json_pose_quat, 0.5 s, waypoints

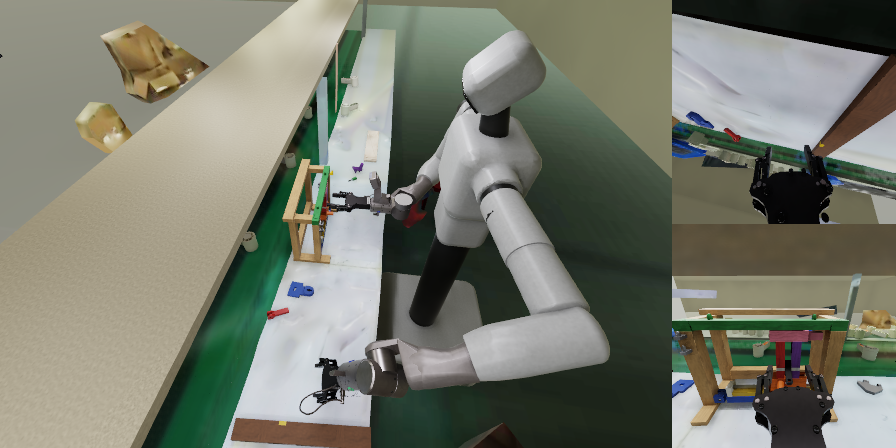R 439 -82 134, 100 4 1, 4 -100 -1, 59. L 384 544 74, 53 -13 -84, -11 97 -22, 59. Camera 303 798 906, 10 -70 -71, -99 -15 0
{"right": {"position": [0.439, -0.082, 0.134], "rotation": [0.016, -0.705, -0.011, -0.709], "gripper": 0.059}, "left": {"position": [0.384, 0.544, 0.074], "rotation": [0.270, -0.084, 0.955, -0.092], "gripper": 0.059}}

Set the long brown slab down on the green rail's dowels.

{"right": {"position": [0.439, -0.083, 0.134], "gripper": 0.060}, "left": {"position": [0.384, 0.648, 0.051], "rotation": [0.257, -0.043, 0.965, 0.015], "gripper": 0.060}}
